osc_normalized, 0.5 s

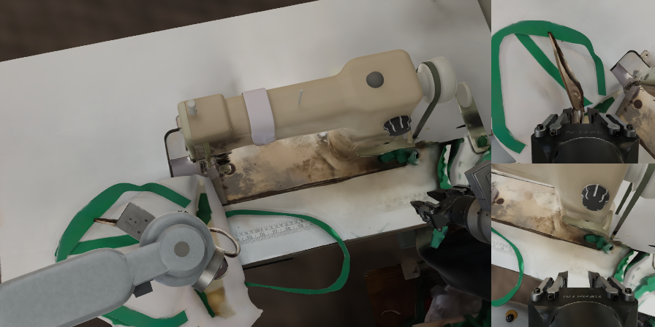R 345 -299 132, 45 14 -88, 29 -96 0, 33. L 386 136 109, 31 6 -95, 69 -70 18, 26. Camera 123 70 1162, 33 -8 -94, -23 -97 0

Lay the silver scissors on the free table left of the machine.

[0.000, 0.000, 0.000, 0.000, 0.000, 0.000, 0.33, 0.416, 0.459, 0.006, 0.033, 0.033, 0.208, 1.00]
